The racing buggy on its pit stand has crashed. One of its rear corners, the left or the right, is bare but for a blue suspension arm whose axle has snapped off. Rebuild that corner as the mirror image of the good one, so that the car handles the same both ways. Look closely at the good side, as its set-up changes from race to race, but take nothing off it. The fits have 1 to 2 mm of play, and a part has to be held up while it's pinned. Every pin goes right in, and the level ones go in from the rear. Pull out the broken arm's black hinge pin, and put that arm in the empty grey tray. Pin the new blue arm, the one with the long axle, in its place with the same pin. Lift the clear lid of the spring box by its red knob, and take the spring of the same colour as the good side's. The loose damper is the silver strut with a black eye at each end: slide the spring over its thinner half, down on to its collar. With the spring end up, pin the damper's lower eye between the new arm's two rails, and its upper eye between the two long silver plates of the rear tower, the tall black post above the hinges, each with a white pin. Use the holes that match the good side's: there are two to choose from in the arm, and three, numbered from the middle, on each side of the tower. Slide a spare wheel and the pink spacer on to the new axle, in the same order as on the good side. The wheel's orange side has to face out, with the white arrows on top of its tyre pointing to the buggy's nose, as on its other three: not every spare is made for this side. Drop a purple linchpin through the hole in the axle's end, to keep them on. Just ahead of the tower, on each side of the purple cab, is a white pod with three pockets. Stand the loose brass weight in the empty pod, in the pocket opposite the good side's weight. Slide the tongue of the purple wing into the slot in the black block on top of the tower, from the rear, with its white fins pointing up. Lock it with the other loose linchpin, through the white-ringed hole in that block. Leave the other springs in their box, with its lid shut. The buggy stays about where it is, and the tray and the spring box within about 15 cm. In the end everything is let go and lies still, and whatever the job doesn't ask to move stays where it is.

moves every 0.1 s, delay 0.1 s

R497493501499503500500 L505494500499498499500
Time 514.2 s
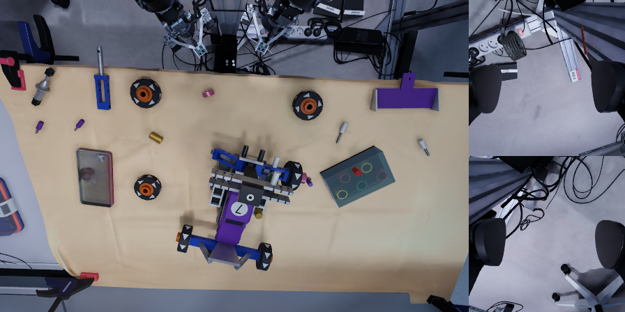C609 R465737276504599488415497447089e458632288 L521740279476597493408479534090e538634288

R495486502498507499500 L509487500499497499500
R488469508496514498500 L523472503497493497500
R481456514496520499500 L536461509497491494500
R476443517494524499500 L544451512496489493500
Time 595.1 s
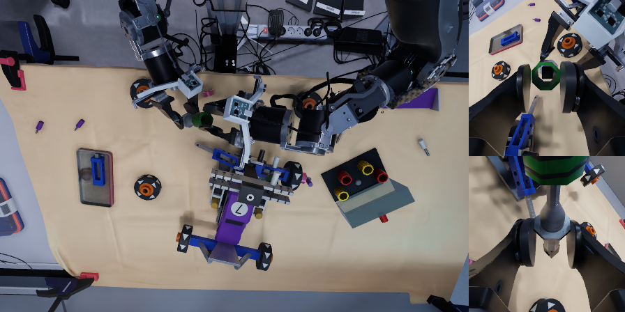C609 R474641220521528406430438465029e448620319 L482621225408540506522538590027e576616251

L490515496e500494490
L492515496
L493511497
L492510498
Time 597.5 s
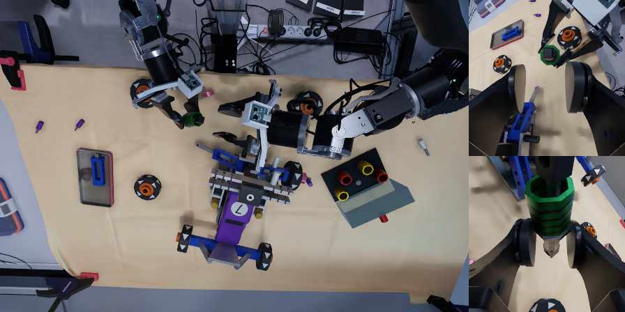C609 R474641220521529407430438465029e448620319 L489621224408539505521538590038e587604249

L499498501
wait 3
L508502496501496500500
L516504492502491500500
L536508484504482499500
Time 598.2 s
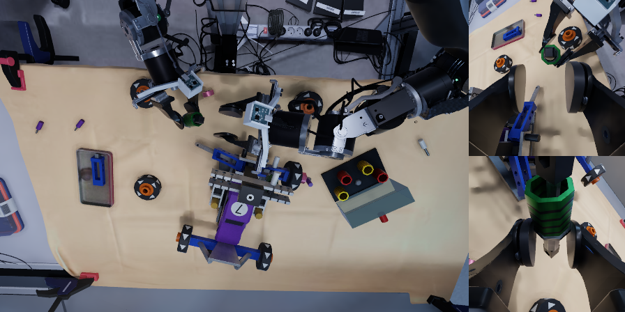C609 R474641220521529407430438465029e448620319 L491620223408539503519538591038e588603250

L551511481506475499500
L564514475506469500500
L568515472506467500500
L570516469507466501500
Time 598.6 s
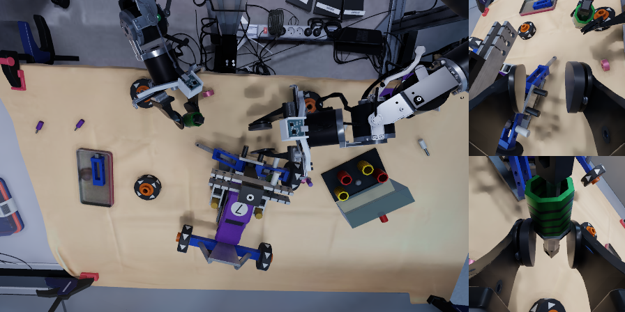C609 R474641220521528407430438465029e448620319 L509622212411536473485533593038e598596262

L569515467507465502500
L567514466507465503495
L565512465507465505495
L564510461507465505500
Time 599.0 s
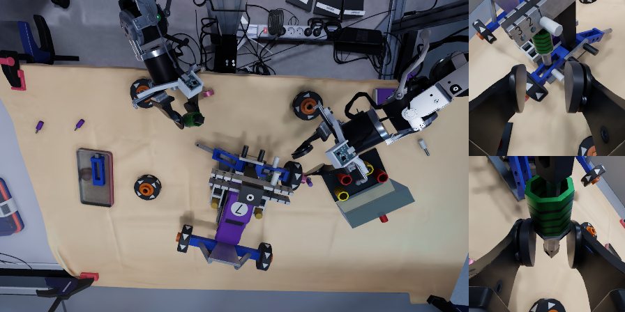C609 R474641220521528407430438465029e448620319 L535625197431535436440523577035e603588271

L563509459507465506500
L560508458507464506500
L557509457507464507500
L552508456507464508500
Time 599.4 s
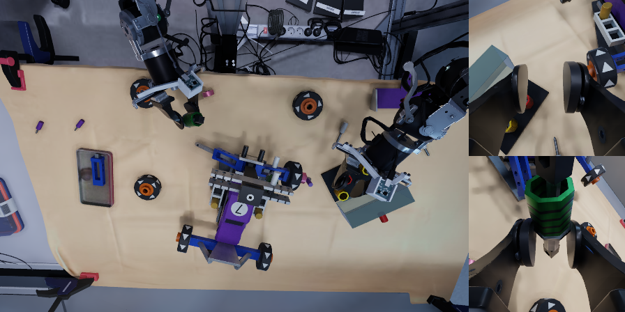C609 R474641220521528407430438465029e448620319 L562629181468539414408510539033e602590271

L552508453507463508500
L548509453508464508500
L545509452509464508500
L535508456508468506500
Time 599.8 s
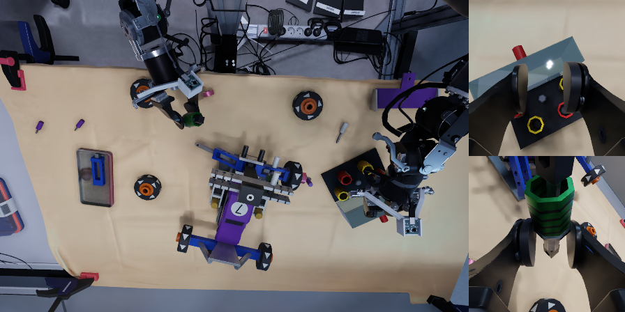C609 R474641220521528407430438465029e448620319 L586635165512551415401501486033e596598259

L527505459507473504500
L514504471505483503500
L507501480503489501500e475504472
L501500489501495500500e485505486
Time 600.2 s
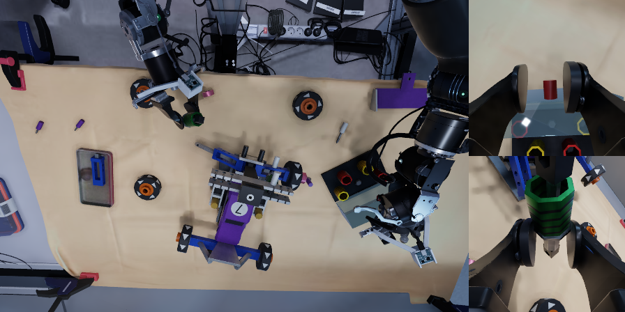C609 R474641220521528407430438465029e448620319 L598638153537559428411500454033e585601243

L496503496
L496502499
hold
hold
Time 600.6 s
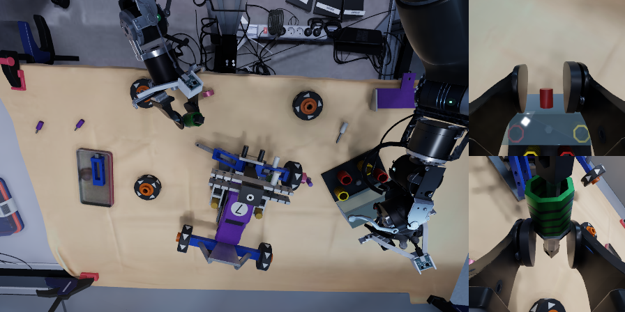C609 R474641220521528407430438465029e448620319 L598638151539559429413500451033e582601240

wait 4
L500508501501500501500
L500514501
L498515504504500503500
L496515508507500504500
L493508514511500506500
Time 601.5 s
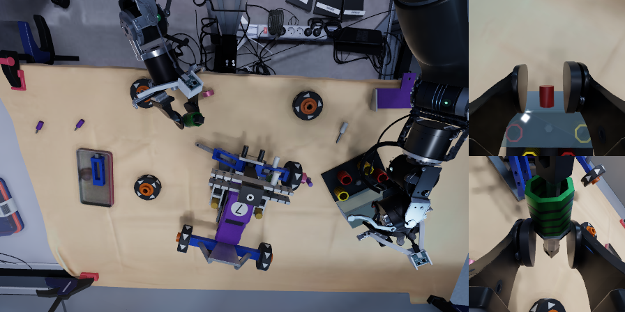C609 R474641220521528407430438465029e448620319 L598641152539561431413500451033e581602240

L489502518513500508500
L487502521515501510500e504495501
L489503521515500510500e502496499
L492503516512500507500
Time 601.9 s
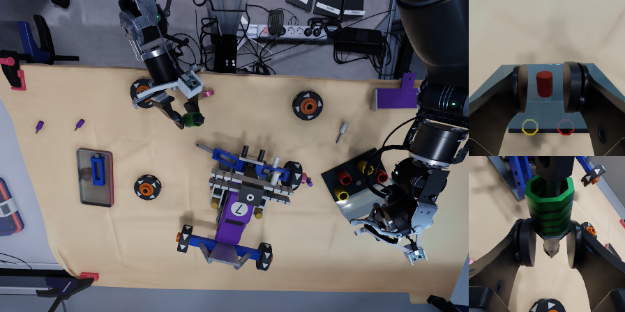C609 R474641220521528407430438465029e448620319 L594645159531577444413500451033e582600240

L494503511509500505500
L498501506504500502467
L500500502501500501467
L501500501500500500481
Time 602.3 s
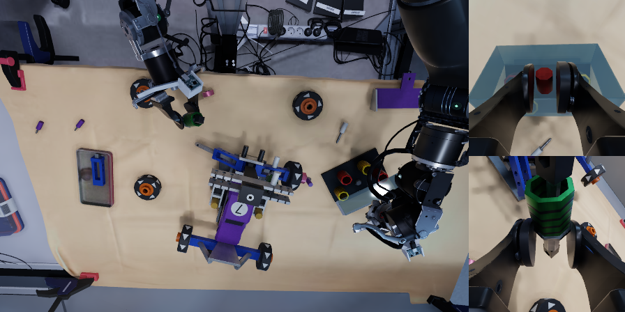C609 R474641220521528407430438465029e448620319 L591646164525585454413499451018e583599239

L501500501500500500485
L501500501500500500485
L501500501500500500485
hold
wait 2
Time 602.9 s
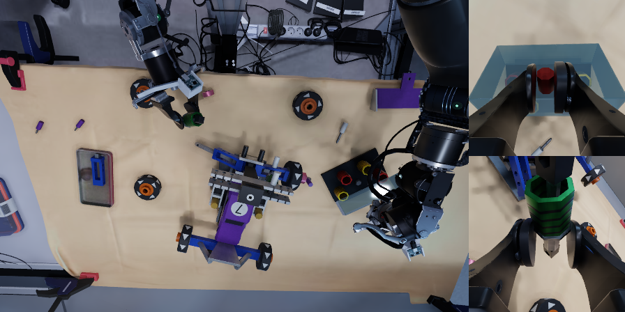C609 R474641220521528407430438465029e448620319 L591646164525586454413499451016e583600240

hold
L499499503497500498490
L497498505494500497490
L493498511486501492490
L490499516479500487490
L486504522473501483490e469566556
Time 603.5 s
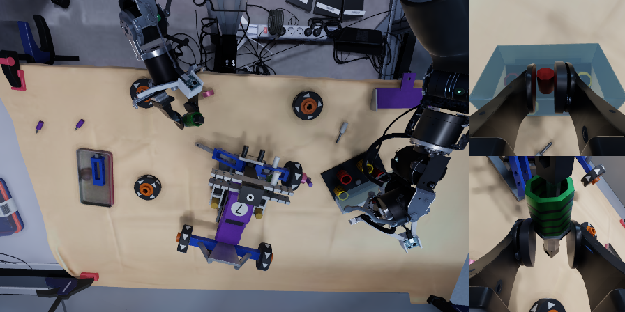C609 R474641220521528407430438465029e448620319 L590646166529580448413499451016e585602244

L483511527468500482490
L480520530468500481490
L481523529469500482490
L484522524474500484490e441532543
